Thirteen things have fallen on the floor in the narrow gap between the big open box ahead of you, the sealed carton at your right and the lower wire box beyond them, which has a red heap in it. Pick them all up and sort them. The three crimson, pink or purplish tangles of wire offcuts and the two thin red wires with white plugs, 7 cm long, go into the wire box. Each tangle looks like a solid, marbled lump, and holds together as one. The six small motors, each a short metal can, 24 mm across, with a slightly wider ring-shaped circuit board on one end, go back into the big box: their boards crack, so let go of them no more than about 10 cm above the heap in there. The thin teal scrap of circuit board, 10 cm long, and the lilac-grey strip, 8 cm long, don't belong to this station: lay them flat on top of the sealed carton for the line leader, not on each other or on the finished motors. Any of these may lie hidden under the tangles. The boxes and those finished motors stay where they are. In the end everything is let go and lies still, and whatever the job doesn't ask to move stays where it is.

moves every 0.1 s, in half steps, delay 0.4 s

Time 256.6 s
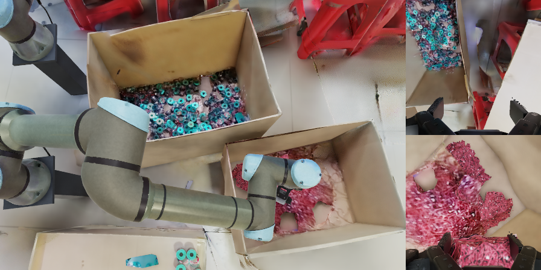C576 R569758271503600504411501545077 L431623424548587503492501600088

R507610497
R503568496
R501530496
R500506498
hold
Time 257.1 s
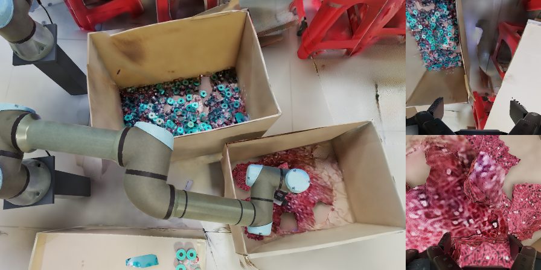C576 R579796270506600504413503550077 L431623424548587503492501600088

R502496498
hold
hold
R504496499
R502496498
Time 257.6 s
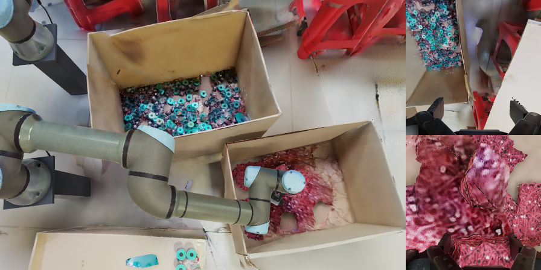C576 R578803270506600504413503550077 L431623424548587503492501600088

hold
R496504499
hold
hold
hold
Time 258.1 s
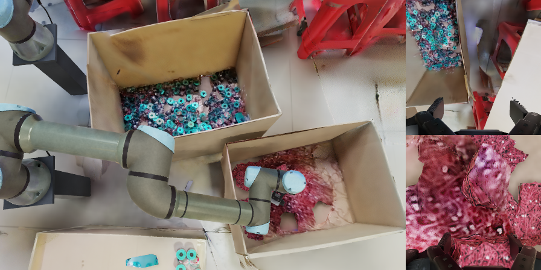C576 R579803270506600504414503550077 L431623424548587503492501600088

hold
R500500500500502500514
R500500500500502500511
R500500500500502500512
hold
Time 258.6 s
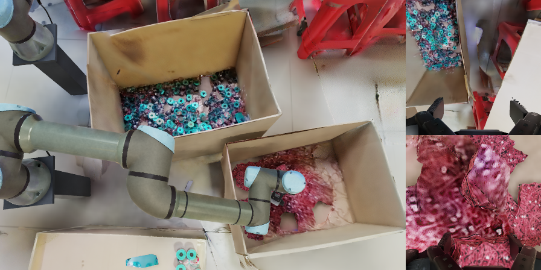C576 R579803269506600504414503550077 L431623424548587503492501600088

hold
hold
hold
hold
hold
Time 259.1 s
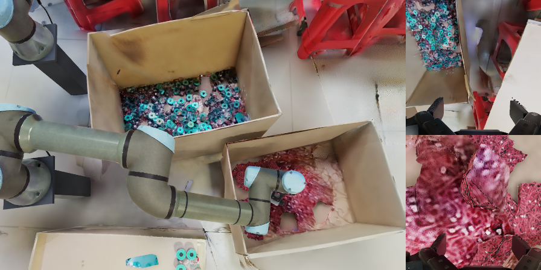C576 R579803269506600504414503551088 L431623424548587503492501600088

hold
hold
hold
hold
hold
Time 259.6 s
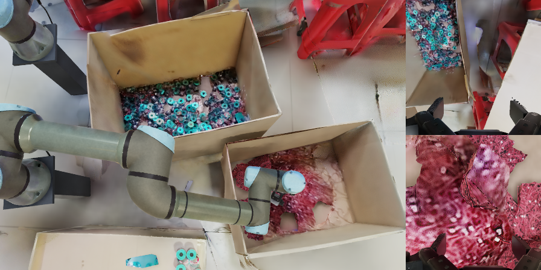C576 R579803269506600504414503551088 L431623424548587503492501600088

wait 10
R500480502
R500458502
R497420510
R494398517
R484390528500498500460
R479396533498498500460
R468412538498500500460
R462420537498500500460
R453432534498500502476
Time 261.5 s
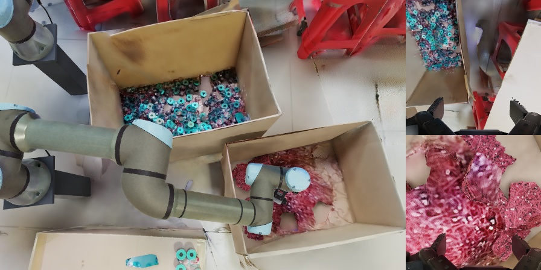C576 R578788271506600504414503551087 L431623424548587503492501600088

R449436531498500502484
R444442526
R440442524
R435442519498500502500
R431442518
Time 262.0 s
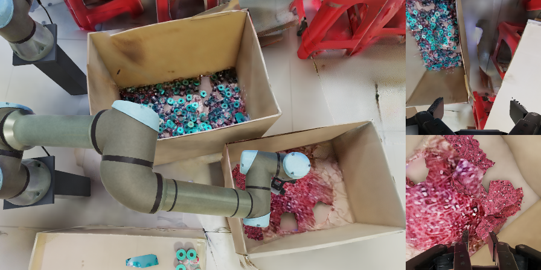C576 R570769279506600502414504551029 L431623424548587503492501600088

R425442514496500501500
R422442511
R416438506496498501500
R413438504
R407434501497498504500
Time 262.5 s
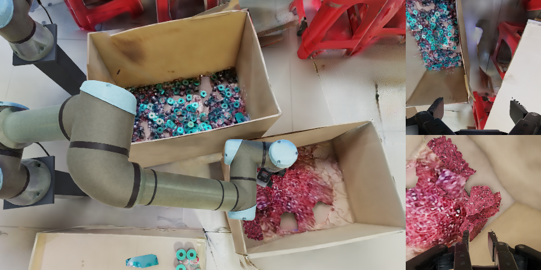C576 R555756283504600501414503551028 L431623424548587503492501600088

R403434498497500504500
R400430492
R396430489496500501500
R397428487496498501500
R397428485
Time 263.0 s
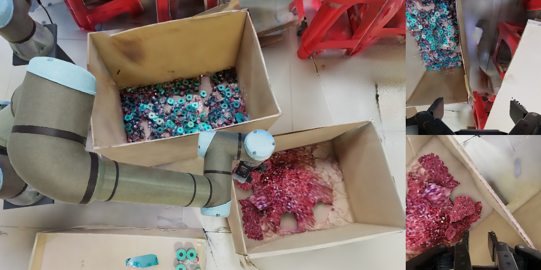C576 R535742285503600498414503550028 L431623424548587503492501600088

R398430481497498504500
R396430481
R433456487
R471482494
hold
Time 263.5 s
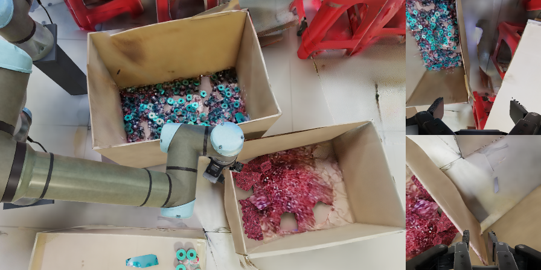C576 R512725282502600496413504550028 L431623424548587503492501600088

hold
hold
hold
R502514498
R509554491
R517610480500498500500
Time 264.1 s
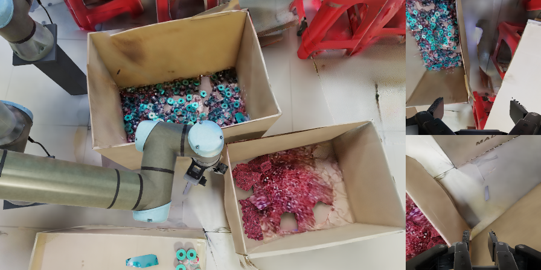C576 R501718280501600495413503549028 L431623424548587503492501600088

R516668472500496502500
R507708467500494502500
R489736466499494504500
R464752467499494504500
R439752473499494504500
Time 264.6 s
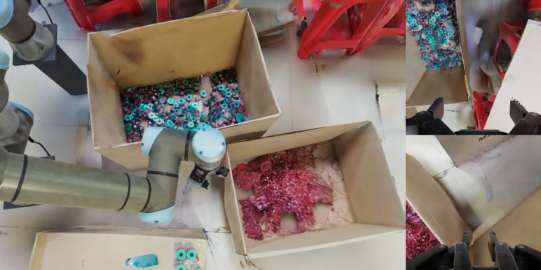C576 R503730278501600495413503549028 L431623424548587503492501600088

R420736479502494502500
R409708485502494502500
R410670491
R422628497500496502500
R448578499
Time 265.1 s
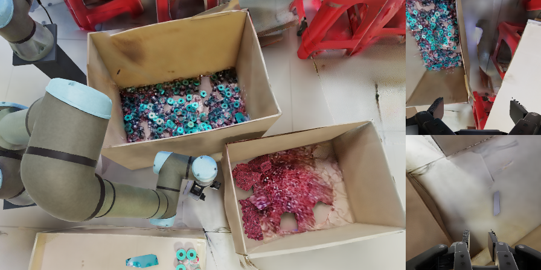C576 R497784271499600495410501544028 L431623424548587503492501600088

R476534499
R494508499
hold
hold
hold
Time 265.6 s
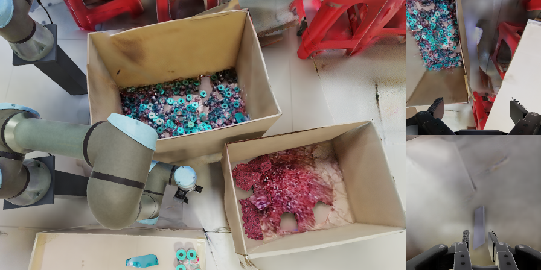C576 R481815269498600495409500542028 L431623424548587503492501600088

R498512502
R497522504
R500520502
R502520502
R500520500
R500526500
R500522500
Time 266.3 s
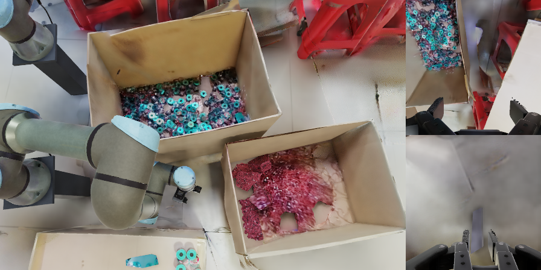C576 R480818269498600495409500542028 L431623424548587503492501600088

R502522498
R500520498
R500516498
R500512500
R500512500
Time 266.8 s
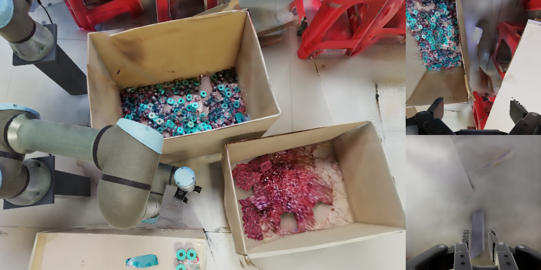C576 R480823269498600495409500542028 L431623424548587503492501600088

R500510500
R500508500
R502502500500500500472
R502502500500500500472
R500500500500500500473
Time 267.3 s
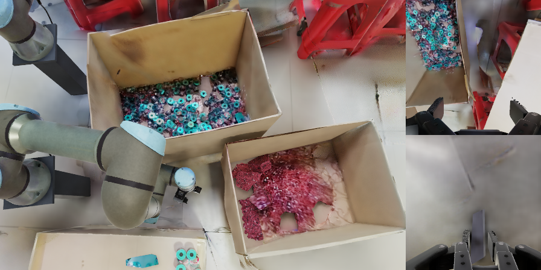C576 R480826269498600495409500542028 L431623424548587503492501600088

R500500500500500500481
R500500500500500500481
R500500500500500500481
hold
hold
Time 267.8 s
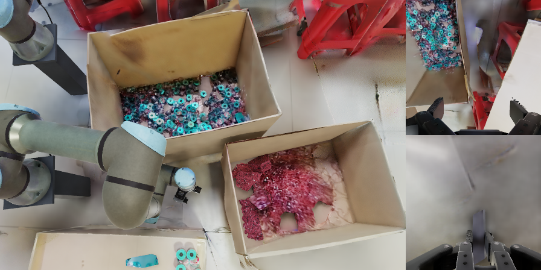C576 R480827269498600495409500542019 L431623424548587503492501600088

hold
hold
R500480500
R500460500
R502462500
R502482498
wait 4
R502474500
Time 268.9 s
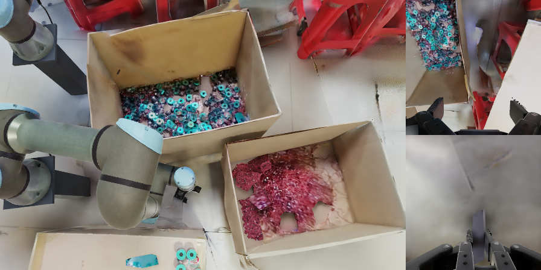C576 R480822269497600495409500542019 L431623424548587503492501600088

R502448500
R502408502
R501386504
R501370506
R501370506
R496372501
R492372497
R485374490
